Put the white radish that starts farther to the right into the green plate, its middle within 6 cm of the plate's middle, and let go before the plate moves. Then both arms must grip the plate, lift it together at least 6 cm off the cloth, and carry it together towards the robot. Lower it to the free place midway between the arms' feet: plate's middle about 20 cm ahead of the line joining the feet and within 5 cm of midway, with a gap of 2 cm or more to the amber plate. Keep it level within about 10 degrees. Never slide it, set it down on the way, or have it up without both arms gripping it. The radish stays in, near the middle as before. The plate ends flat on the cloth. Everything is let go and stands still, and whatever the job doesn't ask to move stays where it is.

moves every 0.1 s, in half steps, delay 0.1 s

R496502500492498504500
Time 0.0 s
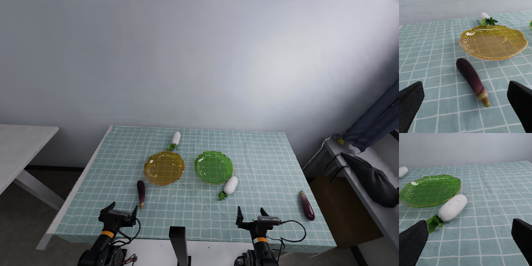C546 R565699319502529596600504497100 L422702322509536593599508487100

R492506498485498509500
R488508501471498516493
R486508501463498518493
R487506509453504521489
R487506515445508519492
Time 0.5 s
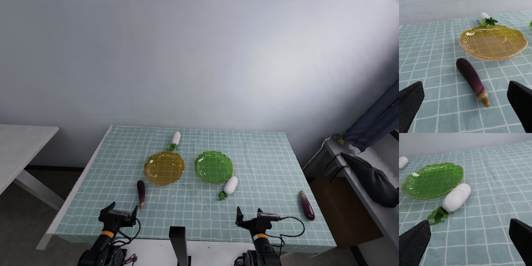C546 R564701319498545590599512496092 L422702322509536593599508487100

R491508519447512515487
R490502527462514508490
R490500539460522502495
R480502571460534496490
R470506598457544493491
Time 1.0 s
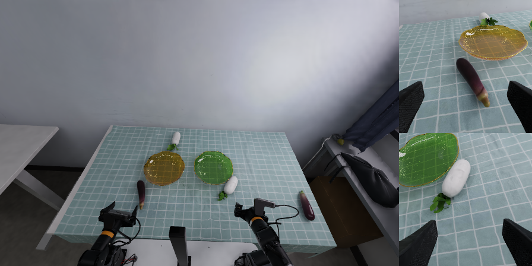C546 R560702324499572569597518482075 L422702322509536593599508487100

R459526609465546488495
R454542607471544488500
R459552587479536487500
R464554572483530489500
R477544549489520491500
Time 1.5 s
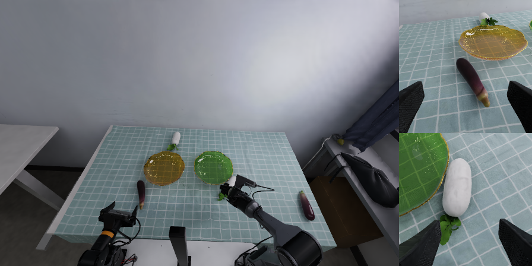C546 R551710345520586547588505453069 L422702322509536593599508487100

R486536535492516493500
R497520518496508494500
R502508508498504494500
R504500504
R504498502
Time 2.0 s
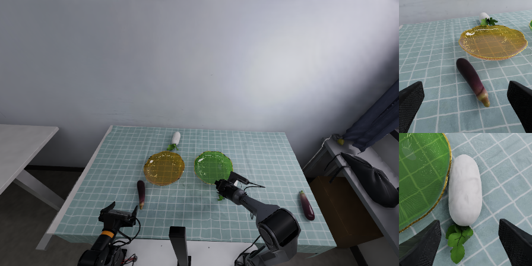C546 R548716350526588541584500446069 L422702322509536593599508487100

R504496502
R504498502
R504498502
hold
hold
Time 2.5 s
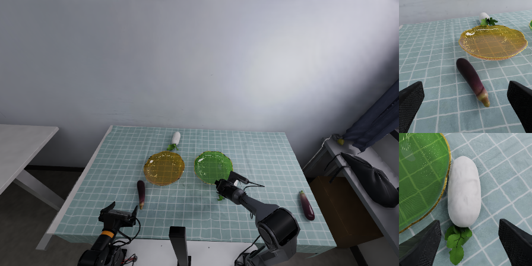C546 R548716350528587540584499446069 L422702322509536593599508487100

hold
hold
R498520508
R499540514
R503552520
R505550522
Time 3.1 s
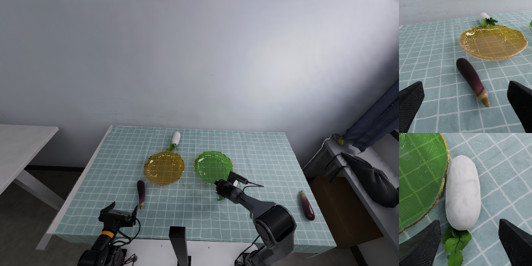C546 R549719351529587540584497446069 L422702322509536593599508487100

R511544517
R513536513
R510528507
R508524506
R508522504
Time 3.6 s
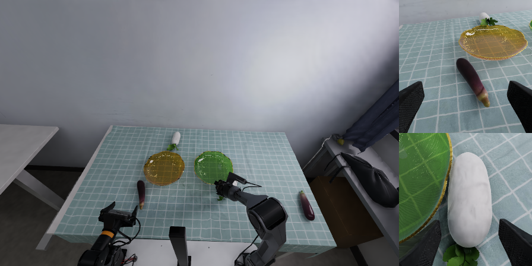C546 R550726355528587541584498446069 L422702322509536593599508487100

R508522504
R508522504
R508522504
R508520502
R506514500
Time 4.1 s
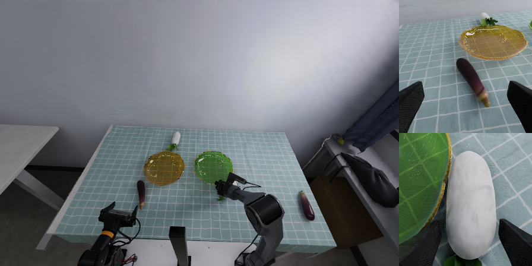C546 R550729357528587541584498446069 L422702322509536593599508487100

R506510496
R504506496498500502460
R504506494498500504460
R504506494498500502460
R504506494498500502460
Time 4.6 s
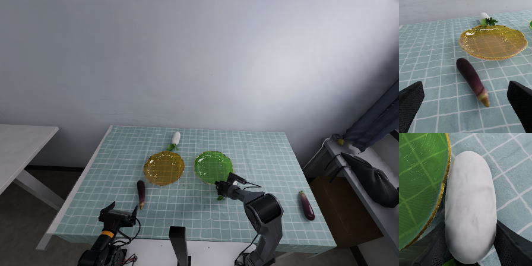C546 R551730357528587541584498446050 L422702322509536593599508487100

R504506494498500502460
R504504496500500502460
R504502496
R502504496
R502502496
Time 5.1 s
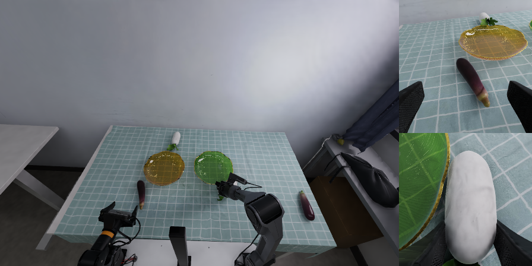C546 R551730357527587542585499447050 L422702322509536593599508487100

R502502496
R502502496
R502502498
hold
R502480496
R504460496
R506420498498494498490
R506386504500486498490
R481376543504464500490
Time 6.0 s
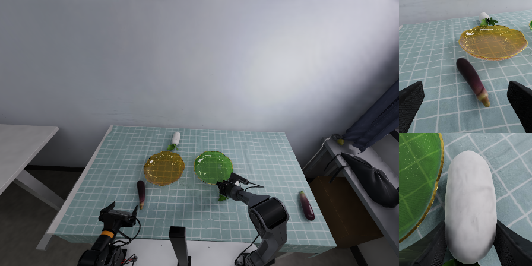C546 R552725355527588539585498447050 L422702322509536593599508487100

R456386575504448502490
R430422608504436502490
R417450625504432500490
R417486623504436500490
R419502617504438502490
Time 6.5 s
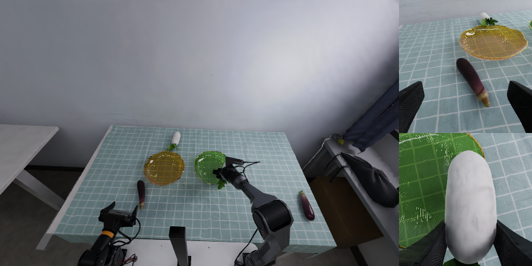C546 R543711370512589545598498479050 L422702322509536593599508487100

R430514600506448502490
R441518588508454502490
R456514567508464504490
R467508554510472503490
R476492540510482503490
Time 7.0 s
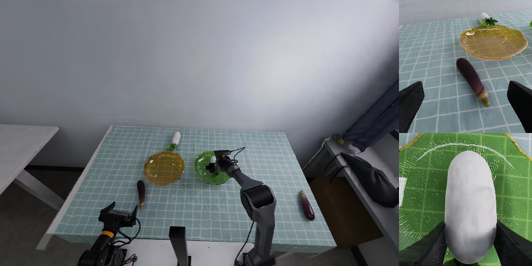C546 R533719385497590543599499510050 L422702322509536593599508487100

R482482531510490503490
R488474527510496503490
R489472525510498503490
R489474523510498503490
R489474523510498503490
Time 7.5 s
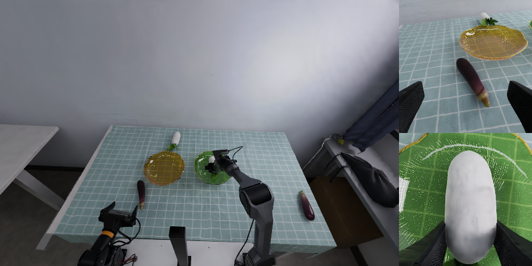C546 R531721387494590543599499515050 L422702322509536593599508487100

R491478519508498502490
R495486510506498502490
R496492504
hold
hold
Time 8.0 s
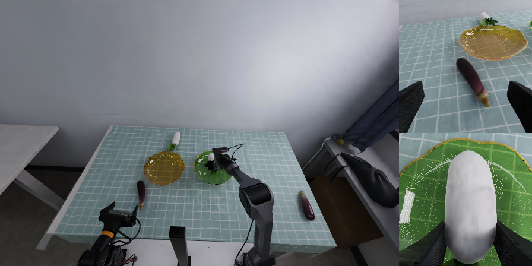C546 R530718389493588547599500516050 L422702322509536593599508487100

hold
R500518498
R500534498
R500544498
R502548496
R504544496
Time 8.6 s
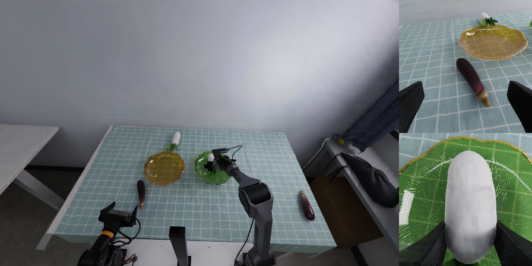C546 R530721390492587548599501516050 L422702322509536593599508487100

R504536496
R504532496
R504532496
R504532494
R504532494
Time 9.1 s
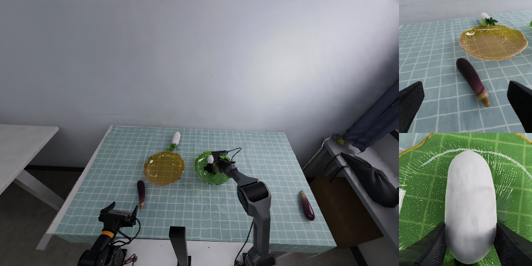C546 R530726390492587548599501516050 L422702322509536593599508487100

R504526494
R504520494
R504516494
R504514494496500496529
R504514494496500496529
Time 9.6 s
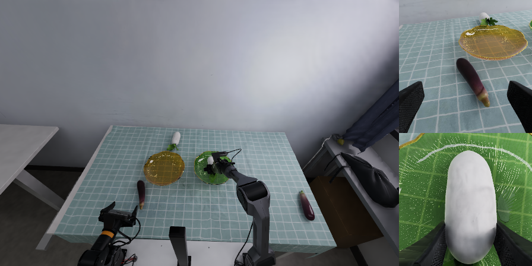C546 R530728390492587548599501516052 L422702322509536593599508487100

R504514494496500498524
R502512494496500498505
R502508494
R502506496
R502504496
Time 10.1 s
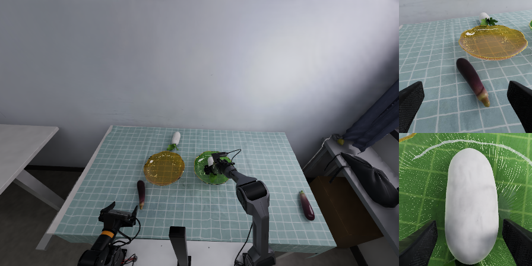C546 R530729390492588547599500516077 L422702322509536593599508487100

R500504496
hold
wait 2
R502490496 L506488502494500494495
R502480494 L512476505487502489495
R501462490 L525452517477502481487
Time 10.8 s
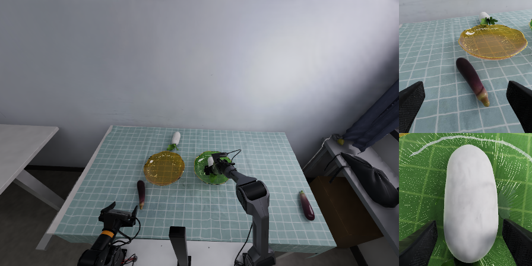C546 R531730389493589546599499516077 L422701322510539592599506487096

R499444488 L534434528470502474489
R507428490502498506500 L551422551462498468480
R513422491501496512500 L566418570456496465485
R532438504499494520495 L582430589452492467479
R551452517497494524495 L586444599452488473485
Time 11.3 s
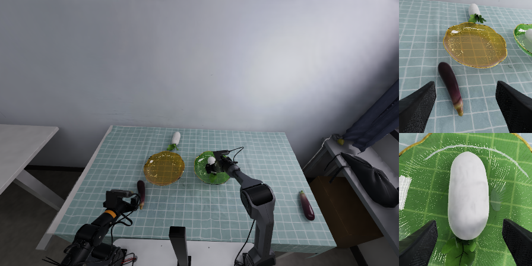C546 R532721386490589544598502517077 L431687331519557580598485487068

R562470530498494526483 L593468605455486477480
R562478536500492528486 L601484604457486479487
R562488538500492528479 L608504600461486482482
R562496536498492528485 L610516597461486484488
R562498536498492528479 L614532589463486486492
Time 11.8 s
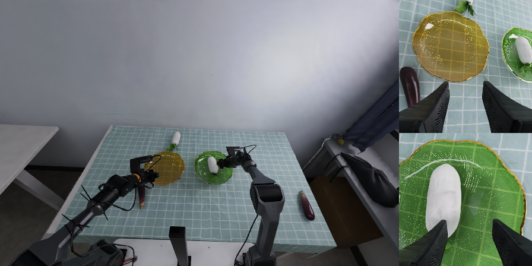C546 R545717391472587540596521520050 L452682353522576561595469503036

R562496536498490528485 L613540585463488488500
R558494535500492526491 L617556577465488488500
R554494531499492524500 L617566571465488488500
R546494527499494520500 L616576561465488488500
R540492524499494518500 L613584553465490490500
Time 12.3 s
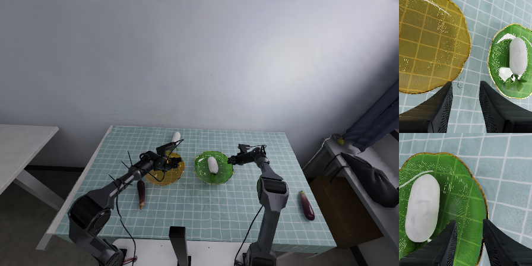C546 R557719397456582536590538522031 L475693371524587543592465519032

R529492516501494514500 L605584542467492490500
R521490515501496512500 L596584532469492490500
R513490511502498508500 L579574521473494492500
R506488508502498506500 L569564516475496491500
R502488506 L551548509482498493500
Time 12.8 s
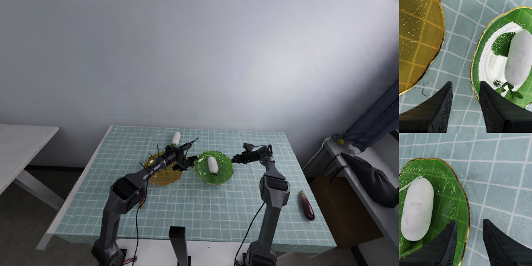C546 R562720400449579533586546523031 L494711380527593526588466532032

R502488506 L538534504486498495500
R502488508 L524518499492498496500
R502488508 L514506497
R502490506 L508500496
R502494502 L506498496
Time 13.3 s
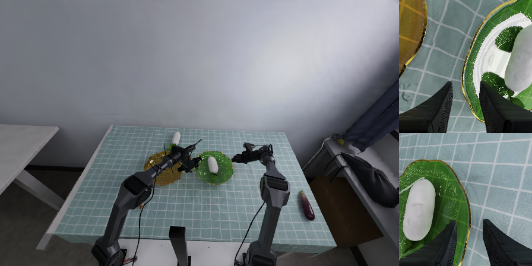C546 R562719400448579533585546524031 L500717381529594519587466536032

L504498496
L506498496
L504498496
L504498498
hold
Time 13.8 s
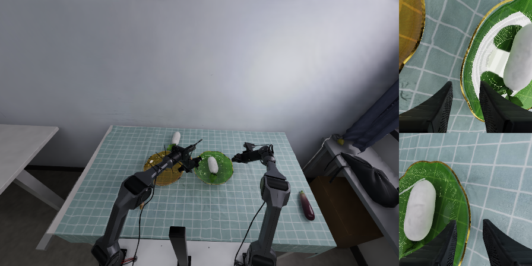C546 R563719400448578534585547524031 L500717381529594519587466536032

hold
hold
hold
R488516503 L504522504
R480532503 L510538507
R474542504 L515546509
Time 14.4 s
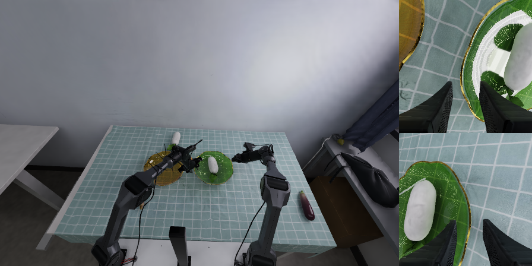C546 R562719400447578534585547524031 L501718381529594518587466536032

R480540503 L513532509
R480538503 L511524511
R484532503 L511520511
R484532503 L511520511
R484530501 L511518511
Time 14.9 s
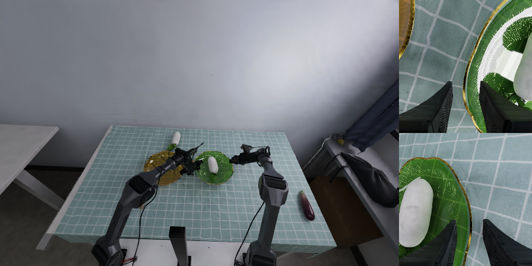C546 R559724401447578534585547525031 L502726381528594517587467537032

R484530501 L511516511
R486528501 L509514511
R488528501 L509512511
R488526501 L509510511
R490522499 L507506510
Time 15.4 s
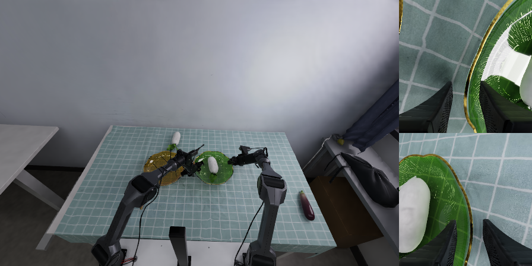C546 R558727401447578534585547525031 L503730382528594517587467537032

R492518498 L506500508
R494514498500500498470 L504496508504500498469
R494514498500502498470 L504496508504500498469
R494514498498502498484 L504496508504500498484
R494512498498500498495 L500504504502500500491
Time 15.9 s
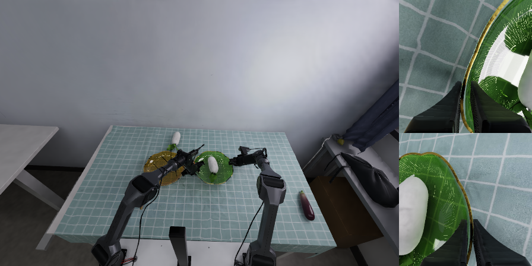C546 R557728401447578534585547524006 L504730382529594518587466537010

R496510498498500498495 L500504504502500500491
R496510498498500498495 L500504504502500500491
R496510500 L500504504
R494510500 L500502504
R496510498
R496508498
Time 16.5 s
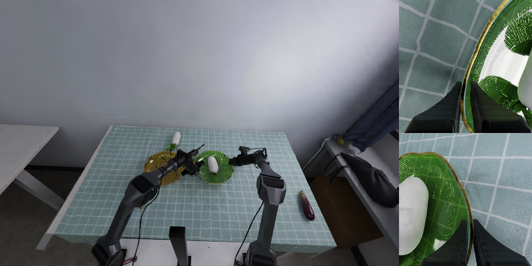C546 R557728402448578535585546524006 L504730383529594518587466536010

R496508496
R496508496
R496508498
R496508496
R496508496
R496508496
R496508496
R496508496
R496508496
R498488498 L500484500
R500468500500500500495 L500468500
R498442500 L498442500
R498416498 L498416498
R493394488 L493400484
R485382479506496502495 L484390473
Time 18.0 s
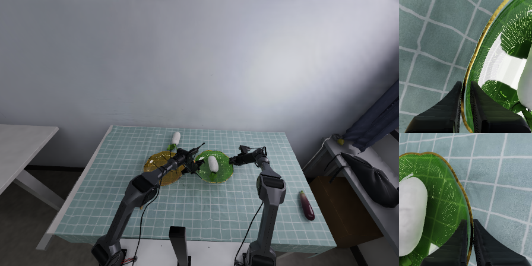C546 R557725401449579534586546521006 L504726383529594518587467536010

R478394469506496502495 L480400463
R476412461 L475418455
R482442469 L482446463
R489460481 L490464475
R495468490 L497472484
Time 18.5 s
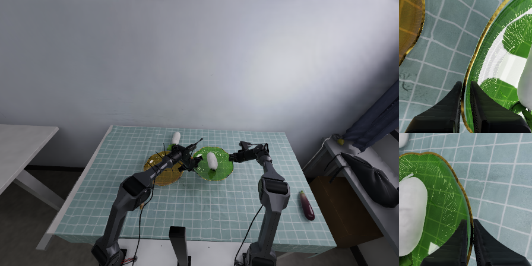C546 R554712397449579535586546522006 L501713379529594519587466536010

R498470492 L497474488
R498468494 L497474488
R498468494 L497474488
R498472496 L499478490
R500480498 L500486494
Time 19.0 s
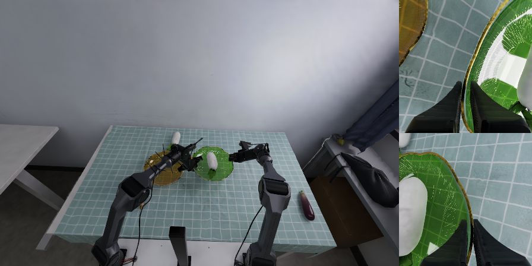C546 R554710396449579535586546522006 L500711378529594519587466536010

R500488500 L502494496
R502492502
R502494502
R502494504
R500494504
R500496502
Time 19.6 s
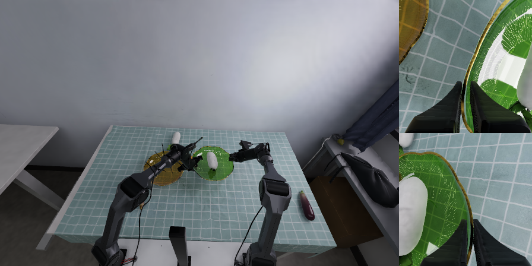C546 R554709395449579534586546523006 L501709377529594519587466537010

hold
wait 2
R489500485 L489504481
R478500469500498500495 L480504461500498500492
R467502450502496500495 L468506440500496500492
R458504440502494500495 L464510430500494502492
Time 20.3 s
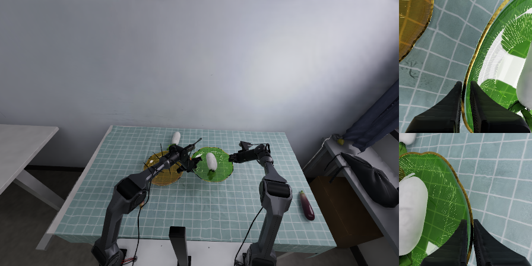C546 R552708392448578534585547524006 L499708373529594519586465537009

R461504444 L464510436
R458504442502494500495 L464510434500496502492
R454502441502494498495 L462510430502494502492
R452504435502492498495 L457512424502494500492
R465504456 L471510446
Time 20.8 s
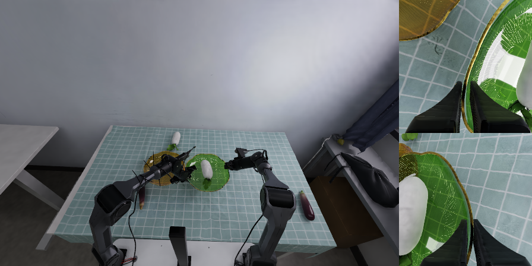C546 R544708379446578532584547527006 L492708358529594520585465540009

R465506454 L471512448500496502492
R463504448502496500495 L466510440
R456504435502494500495 L459510426500496502492
R465506452 L471510446
R467506454 L471510446500496502492
